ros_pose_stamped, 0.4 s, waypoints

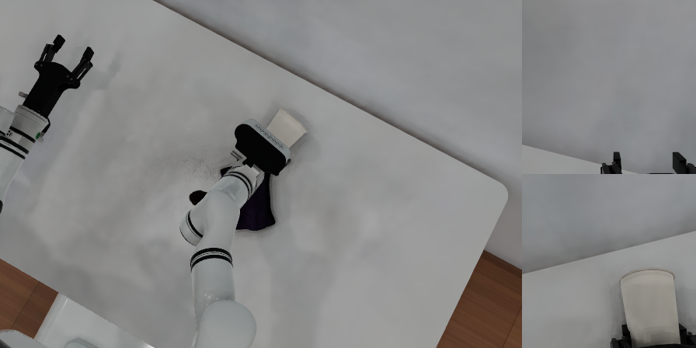R 545 -111 27, 62 -2 -79, -17 -98 -10, 55. L 517 290 120, 100 2 -6, 3 -97 22, 62. Camera 289 -219 1219, 16 8 -98, 46 -89 0
right_pose: {position: {x: 0.5447, y: -0.1111, z: 0.0270}, orientation: {x: -0.940, y: 0.095, z: -0.327, w: 0.020}}
right_gripper: {position: 0.0553}
left_pose: {position: {x: 0.5167, y: 0.2898, z: 0.1196}, orientation: {x: 0.721, y: 0.090, z: 0.683, w: 0.070}}
left_gripper: {position: 0.0620}

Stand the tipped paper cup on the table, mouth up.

right_pose: {position: {x: 0.5309, y: -0.1194, z: 0.0468}, orientation: {x: -0.939, y: 0.097, z: -0.328, w: 0.019}}
right_gripper: {position: 0.0521}
